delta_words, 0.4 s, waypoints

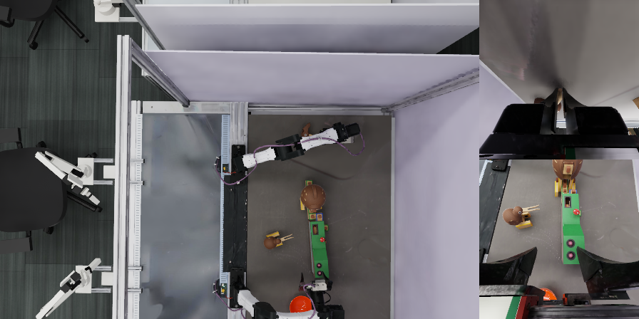R 285 1835 -482, -6 52 85, 100 -2 8, 89. L 355 1993 152, 0 100 0, 1 0 -100, 7. Camera 2009, -3 100 2, 100 3 0

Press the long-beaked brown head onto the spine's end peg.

R right 0 tipaway 0 close 4 L right 1 down 2 away 1 close 7
